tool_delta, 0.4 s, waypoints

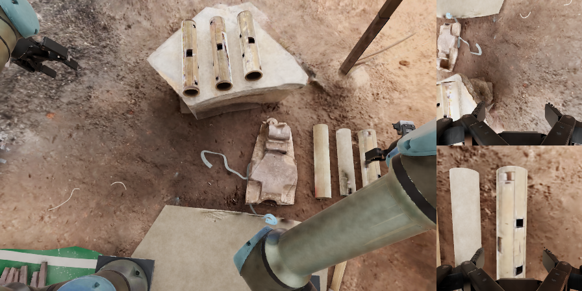R 547 896 244, -1 100 -1, 100 0 -9, 87. L -452 625 447, 42 91 0, -91 42 0, 87. Camera 796, -2 94 33, 100 2 0

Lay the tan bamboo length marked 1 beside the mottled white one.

R475500429500500500501 L500500500500500500501
